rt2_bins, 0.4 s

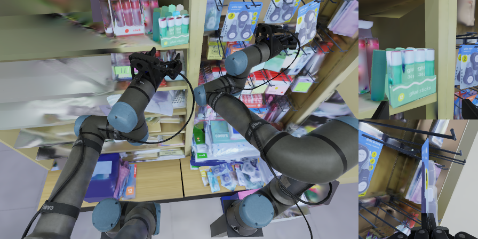R 564 -457 1159, 50 -87 3, -82 -46 34, 3. L 451 40 1182, 92 -39 0, -39 -92 1, 87. Camera -120 8 1615, 55 -1 -83, -2 -100 -1

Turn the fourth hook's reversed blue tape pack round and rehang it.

0 139 130 123 128 128 128 254 128 128 128 128 128 128 1
